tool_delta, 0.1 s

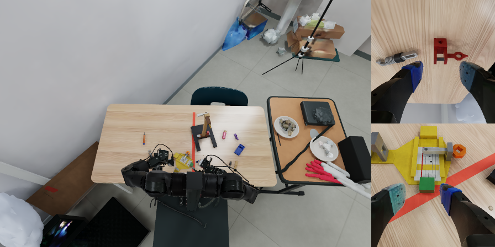R 55 1276 358, -74 50 45, 52 0 85, 38. L -196 1275 359, -34 94 2, -5 0 -100, 42. Camera 1328, 0 89 46, 100 0 0

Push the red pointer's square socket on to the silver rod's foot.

R500500500500500500501 L501498516499500499489
